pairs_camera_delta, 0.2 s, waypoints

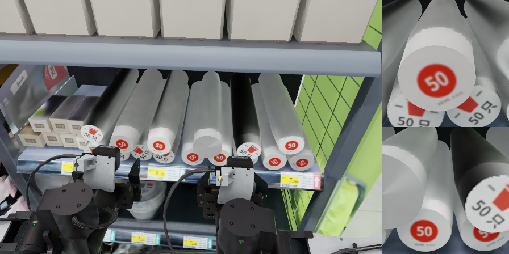R 78 92 530, 7 -60 79, 100 0 -9, 78. L -154 76 553, 9 -60 80, 100 9 -4, 79. Camera 469, 0 -79 -61

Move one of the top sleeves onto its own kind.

R: position x=-50 y=-14 z=-1 rotation rx=+0.2 ry=-1.0 rz=+1.3 grip=+12 | L: position x=+1 y=-11 z=-3 rotation rx=+0.1 ry=+0.9 rz=-1.1 grip=+1
